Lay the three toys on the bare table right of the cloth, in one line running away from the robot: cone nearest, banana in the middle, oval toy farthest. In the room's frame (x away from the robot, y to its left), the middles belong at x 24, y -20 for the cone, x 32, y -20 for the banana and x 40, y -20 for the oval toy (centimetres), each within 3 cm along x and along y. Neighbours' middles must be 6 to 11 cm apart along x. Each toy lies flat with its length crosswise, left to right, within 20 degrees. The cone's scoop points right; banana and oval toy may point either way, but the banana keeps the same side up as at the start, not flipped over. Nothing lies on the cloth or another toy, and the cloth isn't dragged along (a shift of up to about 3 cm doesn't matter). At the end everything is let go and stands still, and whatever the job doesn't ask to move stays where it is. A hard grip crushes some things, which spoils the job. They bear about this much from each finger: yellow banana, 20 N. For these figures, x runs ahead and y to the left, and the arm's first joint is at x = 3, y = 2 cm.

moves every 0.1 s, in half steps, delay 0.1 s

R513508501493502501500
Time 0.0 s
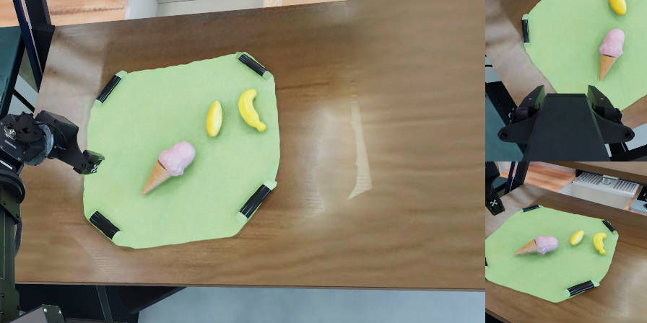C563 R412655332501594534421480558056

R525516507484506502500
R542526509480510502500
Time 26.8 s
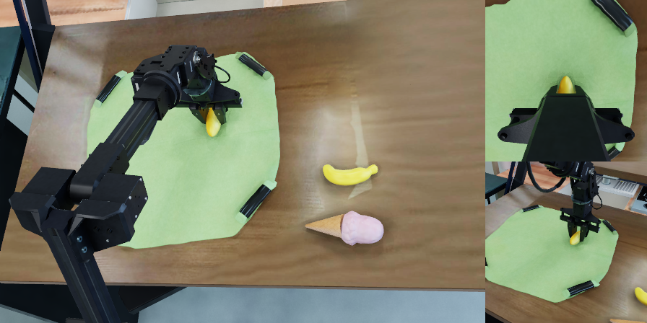C563 R451680354499600501401499513021

R502504496500500500494
R501484498500500500494
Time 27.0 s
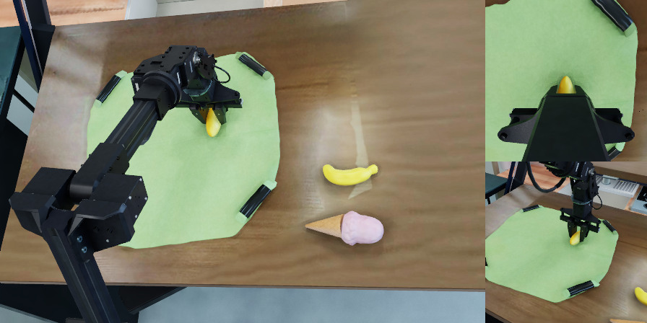C563 R451680354499600501401499513021

R501462498498500499504
R500440500
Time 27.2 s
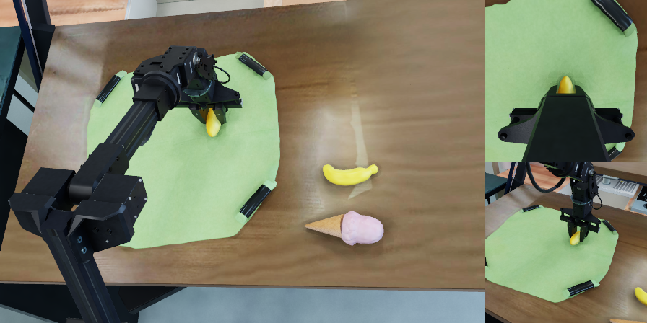C563 R451680353499600500401499513021

R500422504
R502438510507500499500
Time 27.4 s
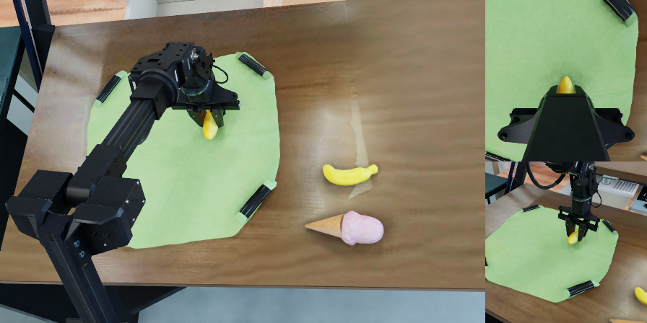C563 R451676351498600496401499513021

R503468508507500499500
R501486503
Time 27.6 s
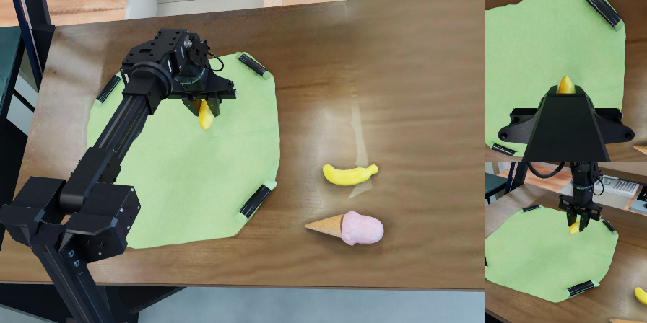C563 R451671352499600499401499513021

R501488503
R501490503
R501490503
R501490503
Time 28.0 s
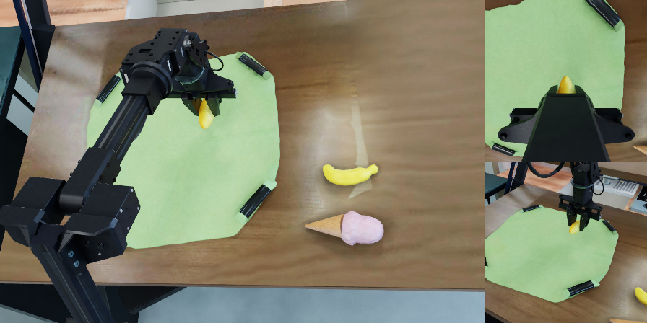C563 R451671352499600499401499513021

R501494503
R499496502
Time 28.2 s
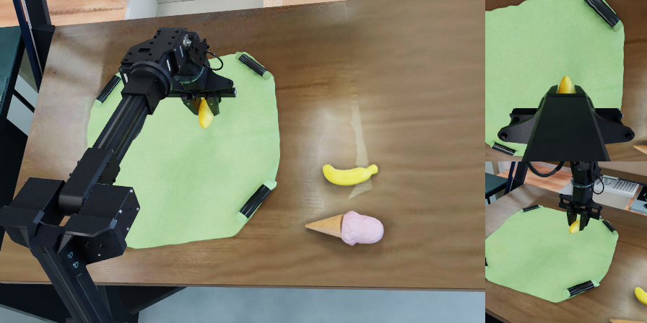C563 R451671352499600499401499513021

hold
hold
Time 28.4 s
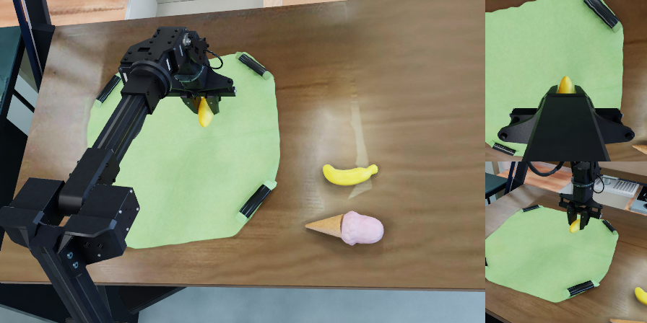C563 R451670353499600500401499513021

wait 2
R519500497500516500500
R535500493500532500500
R543502492500538500500
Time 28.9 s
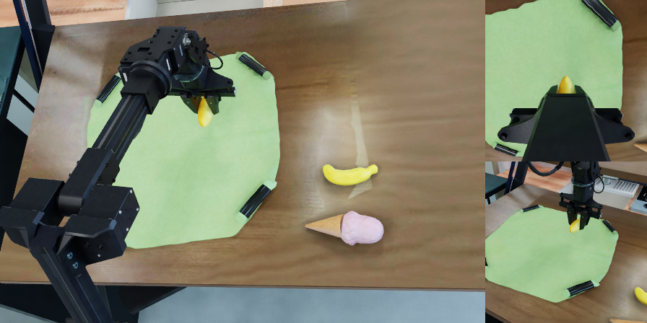C563 R452670352499600500402499518021

R554502490500540500500
R556502491498540499500
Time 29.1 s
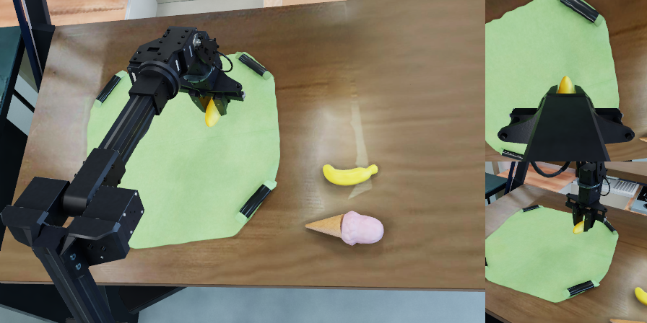C563 R456670352498600500405498532021

R555504489498540499500
R555506489500540500500
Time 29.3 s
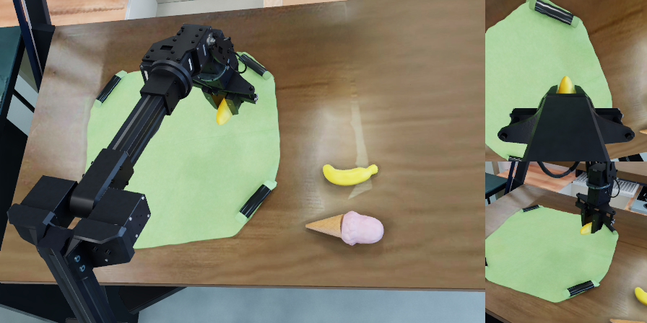C563 R460669351498600501411498545021

R555508489497540501500
R555508489497538501500
